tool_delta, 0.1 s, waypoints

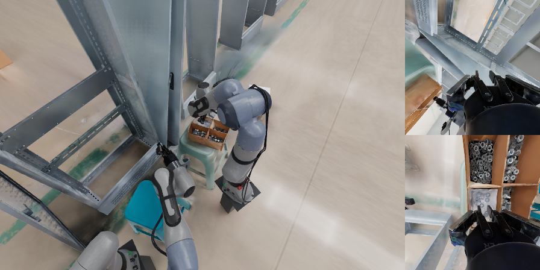R 4 1106 832, 0 100 -1, -38 -1 -92, 25. L -236 959 545, -52 20 83, -54 -84 -13, 38. Camera 1208, 0 84 54, 100 0 0

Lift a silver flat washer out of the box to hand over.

R497498512500500500499 L499500500500501500501
